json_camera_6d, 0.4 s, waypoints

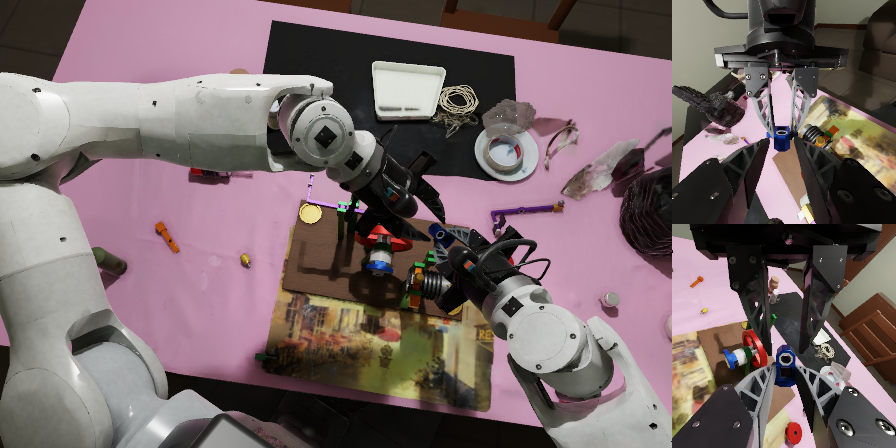R 172 27 699, -30 -45 84, 66 -73 -16, 20. L 143 2 689, 68 51 53, -67 73 15, 30. Camera 960, 0 -33 -95
{"right": {"position": [0.172, 0.027, 0.699], "rotation": [-0.686, -0.508, -0.521, 0.661, -0.734, -0.156], "gripper": 0.020}, "left": {"position": [0.143, 0.002, 0.689], "rotation": [0.306, 0.459, -0.834, -0.670, 0.726, 0.154], "gripper": 0.030}}

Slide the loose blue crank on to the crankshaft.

{"right": {"position": [0.172, 0.027, 0.699], "rotation": [-0.686, -0.508, -0.521, 0.661, -0.733, -0.157], "gripper": 0.000}, "left": {"position": [0.151, 0.006, 0.695], "rotation": [0.307, 0.460, -0.833, -0.667, 0.728, 0.156], "gripper": 0.031}}
